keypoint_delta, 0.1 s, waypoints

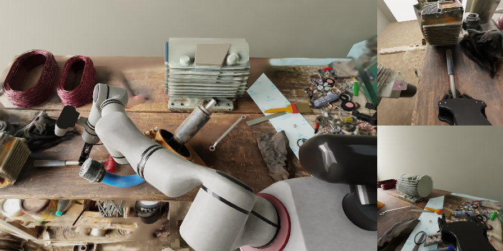R 584 609 549, -46 35 81, 87 0 49, 62. L -378 757 441, -48 87 -13, -2 14 99, 15. Camera 780, 0 78 62, 100 0 0

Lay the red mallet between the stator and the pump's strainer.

R500500500496500498504500502 L504491502500504514500499485
